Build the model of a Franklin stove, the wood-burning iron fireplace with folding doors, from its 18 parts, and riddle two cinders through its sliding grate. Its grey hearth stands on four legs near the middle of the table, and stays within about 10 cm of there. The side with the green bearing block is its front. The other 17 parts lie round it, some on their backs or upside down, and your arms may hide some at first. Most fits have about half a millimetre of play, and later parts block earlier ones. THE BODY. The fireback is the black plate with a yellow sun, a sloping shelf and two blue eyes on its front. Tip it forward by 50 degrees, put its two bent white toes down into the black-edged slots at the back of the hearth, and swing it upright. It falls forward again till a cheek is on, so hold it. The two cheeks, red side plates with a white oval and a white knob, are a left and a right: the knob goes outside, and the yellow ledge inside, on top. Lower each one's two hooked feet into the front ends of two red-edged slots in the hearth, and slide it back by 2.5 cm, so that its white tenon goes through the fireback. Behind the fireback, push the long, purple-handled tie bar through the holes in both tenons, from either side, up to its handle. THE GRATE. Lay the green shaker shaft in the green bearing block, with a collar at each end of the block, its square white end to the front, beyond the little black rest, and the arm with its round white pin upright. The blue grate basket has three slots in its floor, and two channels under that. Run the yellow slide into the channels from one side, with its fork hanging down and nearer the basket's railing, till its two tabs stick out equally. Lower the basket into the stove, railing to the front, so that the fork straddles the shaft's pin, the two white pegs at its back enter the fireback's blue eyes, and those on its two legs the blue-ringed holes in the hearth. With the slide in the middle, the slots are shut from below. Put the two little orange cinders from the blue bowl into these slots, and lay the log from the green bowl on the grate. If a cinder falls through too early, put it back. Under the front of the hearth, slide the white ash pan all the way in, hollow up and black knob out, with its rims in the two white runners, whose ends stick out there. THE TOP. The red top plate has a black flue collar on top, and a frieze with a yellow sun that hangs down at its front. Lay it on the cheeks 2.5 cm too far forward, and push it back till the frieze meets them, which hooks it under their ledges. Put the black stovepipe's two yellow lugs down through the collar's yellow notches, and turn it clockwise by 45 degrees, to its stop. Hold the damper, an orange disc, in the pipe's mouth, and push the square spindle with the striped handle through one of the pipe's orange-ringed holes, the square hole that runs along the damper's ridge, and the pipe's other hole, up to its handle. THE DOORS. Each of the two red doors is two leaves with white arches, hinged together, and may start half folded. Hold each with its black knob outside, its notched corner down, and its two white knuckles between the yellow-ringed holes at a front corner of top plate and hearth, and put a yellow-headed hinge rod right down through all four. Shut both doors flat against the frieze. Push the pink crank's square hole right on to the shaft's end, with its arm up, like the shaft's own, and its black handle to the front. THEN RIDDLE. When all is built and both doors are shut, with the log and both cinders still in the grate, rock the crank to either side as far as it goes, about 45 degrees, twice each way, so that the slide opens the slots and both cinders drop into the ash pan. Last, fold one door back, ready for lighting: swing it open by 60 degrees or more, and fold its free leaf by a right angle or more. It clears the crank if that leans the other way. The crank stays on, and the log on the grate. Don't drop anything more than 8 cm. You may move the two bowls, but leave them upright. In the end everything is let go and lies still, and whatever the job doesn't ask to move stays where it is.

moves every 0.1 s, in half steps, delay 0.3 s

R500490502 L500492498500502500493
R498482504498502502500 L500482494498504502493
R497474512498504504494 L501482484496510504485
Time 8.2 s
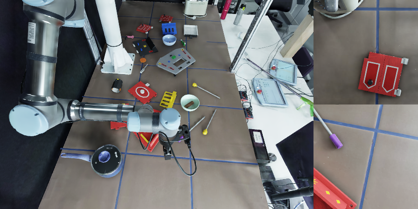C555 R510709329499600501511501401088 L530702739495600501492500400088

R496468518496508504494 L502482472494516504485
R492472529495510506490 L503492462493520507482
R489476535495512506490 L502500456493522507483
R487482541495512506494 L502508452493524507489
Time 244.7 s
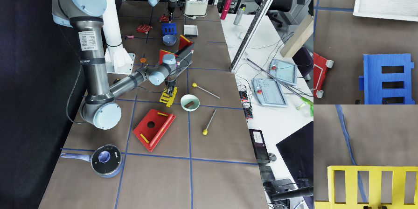C555 R527736438513599495534500594022 L531719662496594533509533406033

L501506508
L501506508
L501506508
L501506508502496500500
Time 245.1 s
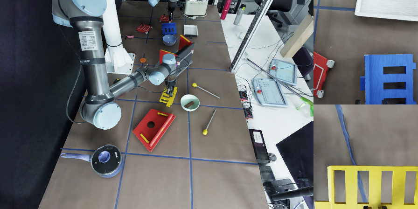C555 R527736438513599495534500594022 L531720663495594533510534406033

L501506508
L500504506
L500504506
L500502504
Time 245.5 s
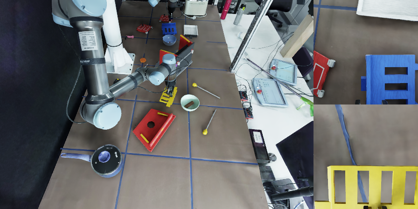C555 R527736438513599495534500594022 L531720664495594534511534407033

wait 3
L499512506
L499522508
L497534512
L497534510
L495538510
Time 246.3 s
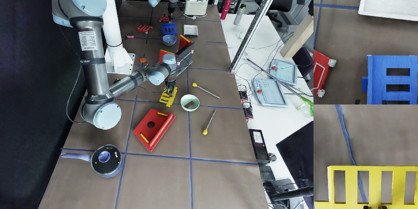C555 R527736438513599495534500594022 L532721665495594534512535407033

L495540512
L495544512
L495546514500502498500
L495548514
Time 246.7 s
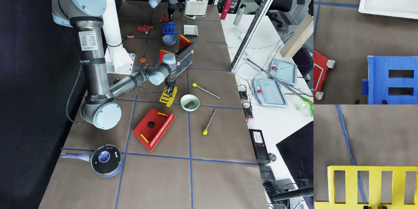C555 R527736438513599495534500594022 L531725666495594534512535407033

L495546514
L495544512
L497542512
L497536510
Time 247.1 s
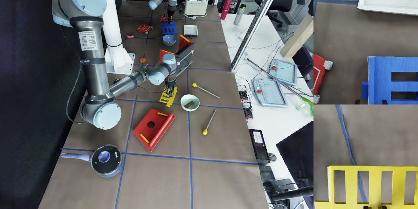C555 R527736438513599495534500594022 L531730668495594534512535407033

L497532508
L497524506
L496516502
L498510500500500500467
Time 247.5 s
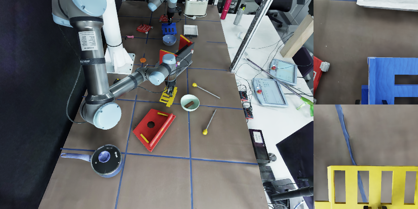C555 R527736438513599495534500594022 L531735670496594534512534407033

L498504498500500500467
L498502498500500500467
hold
L498500498500500500481
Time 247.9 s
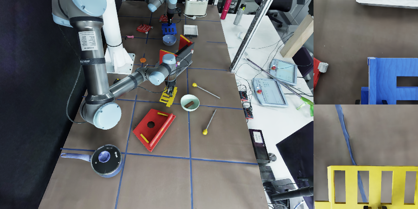C555 R527736438513599495534500594022 L531737671496594534512534407033

L498500500500500500491
L498500500500500500491
L498500500500500502491
hold
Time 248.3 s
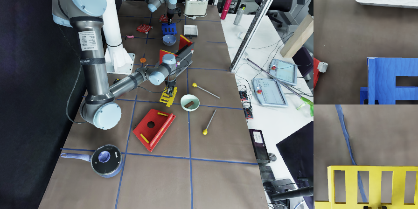C555 R527736438513599495534500594022 L531738671496594534512535407009

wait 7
L500492500
L500484500
L500472500
L502460500
L504452500
L502450500
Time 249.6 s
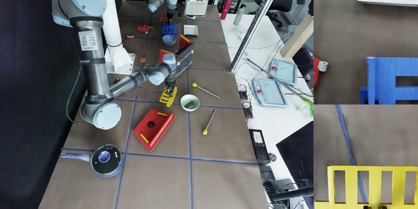C555 R527736438513599495534500594022 L530737671495594535512535407009

L502448500
L502446500
L502448500
L502454500
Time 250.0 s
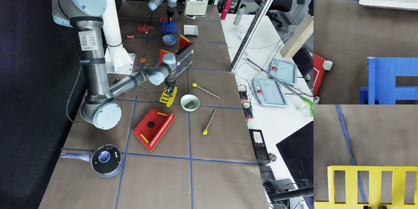C555 R527736438513599495534500594022 L530733671495594535512535407009

L502460500
L502470502
L502480502
L502486500
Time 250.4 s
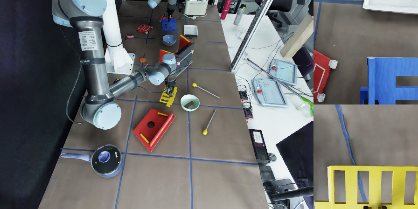C555 R527736438513599495534500594022 L530727670495594535512535407009

L502492500
L502494500
L502496500
L502496500
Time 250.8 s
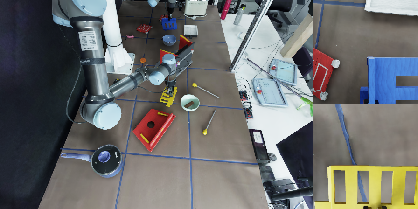C555 R527736438513599495534500594022 L530725670495594535512535407009

hold
hold
hold
hold
hold
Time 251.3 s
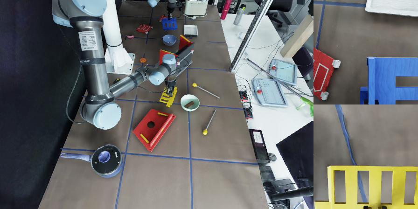C555 R527736438513599495534500594022 L530724671495594534512535407009

R500492502504502498490 L500494494494502497491
R502482502506504496490 L499486488487502493491
R502470506509508493490 L496480478481502490491
R505460510511510491490 L494476472479500490491
R505454510511512491490 L491476467479500490491
R505452512511512491490 L491474463479500490491
R505450514511512491490 L489476461479502490491
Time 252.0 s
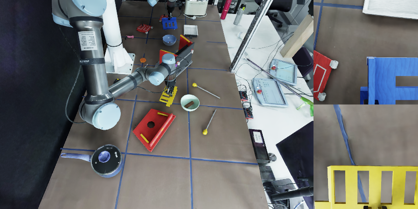C555 R527735438514599497535498593022 L530723669498595530512530405009

R505450516511512491490 L489476459479502492491
R507450517511512491490 L489478459477502492491
R507450517513512491490 L488478457477502494491
R507452517513512493490 L488480457477502494491
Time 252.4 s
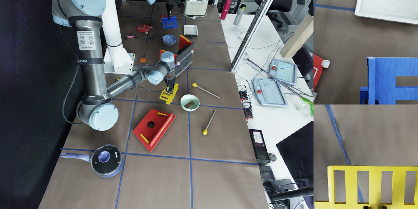C555 R527730440518598501540492591022 L529719665502598522513521403009

R507452517511510493490 L488480457479502494491
R508452519511510493490 L488480457479502494491
R508452521511510493490 L488480457479502494491
R508452521511512493490 L488480455480502496491
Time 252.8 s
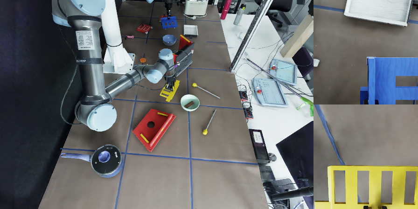C555 R528725442521598504543487589022 L528717660505599514512513402009

R508452521513512493490 L488480455480502496491
R508452521513512493490 L488480455478502496491
R508452521513512493490 L488482455478502496491
R508454523511510493490 L488482455478502496491
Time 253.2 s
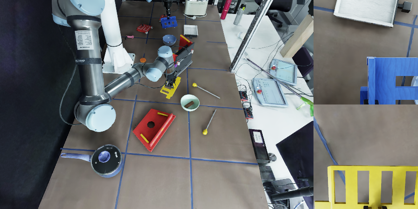C555 R529719444524597508547481586022 L527714654508600504512503401009

R508454523511510493490 L488482455478504498491
R508454523511510493490 L488480455478504498491
R510454525511510493490 L486480455478504498491
R510454525513512493490 L488480457480504498491
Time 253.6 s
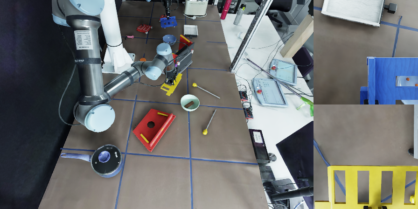C555 R529713447527596512551475583022 L526712649510599495511494401009

R510454525513512493490 L488480457480502498491
R510454527514512495490 L488482457480502498491
R510454527514510495490 L488482457478504500491
R510454527514510495490 L488482457478504500491
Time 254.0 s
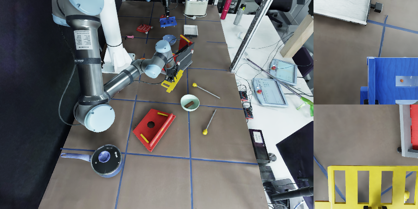C555 R530708450530594516553470579022 L525709643511598485509484402009

R508454529514510495490 L488482457478504500491
R508454529514510495490 L489482459480504500491
R508454529514510495490 L489482459480504500491
R510454529516512495490 L489482459480504502491
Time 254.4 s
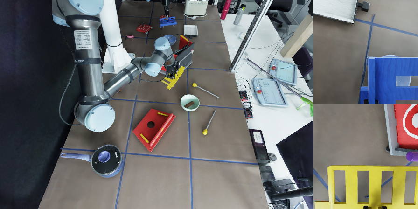C555 R531703453533593519556465575022 L523707637511597476507476403009

R510456529516512495490 L489482459480504502491
R510456529516512495490 L490482457480504502491
R511456531516512497490 L490480457480504502491
R511456531516510497490 L490480457480504502491
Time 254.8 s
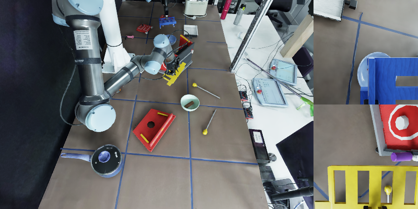C555 R532699456535591522558460571022 L522704633511594469506468405009

R511456531516510497490 L490480457482504501491
R509458533516510497490 L490480457482504501491
R511458533516510497490 L490480457482506501491
R511458533518510497490 L490480457482506501491
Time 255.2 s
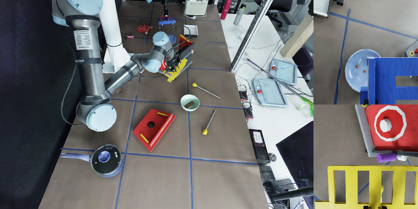C555 R533693460538589527561454564022 L521702627509591460504460409009

R511458533518510497490 L488480457482506501491
R511460533518512499490 L488480457482506501491
R511460535518512499490 L488480457482506503491
R511460535518512499490 L488480457482506503491
